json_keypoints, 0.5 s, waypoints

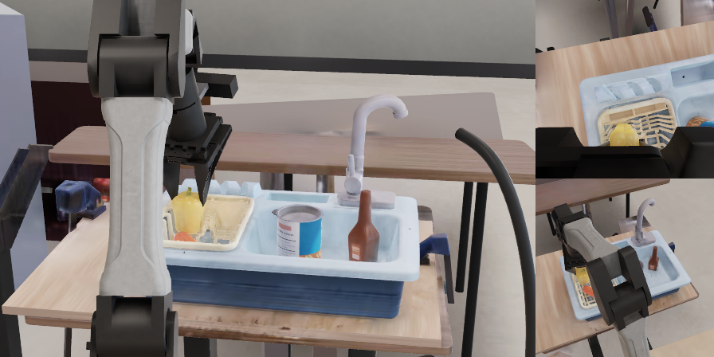R 418 51 109, 37 -8 -93, -19 -98 1, 43. Camera -678 -242 540, 93 15 -34, 16 -99 0
{"arm": {"points": [373.0, 60.4, 220.2, 423.6, 81.4, 108.9, 411.5, 20.0, 109.5]}}

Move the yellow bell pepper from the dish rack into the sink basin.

{"arm": {"points": [373.1, 60.4, 220.2, 422.8, 77.4, 109.0, 412.3, 23.9, 109.4]}}
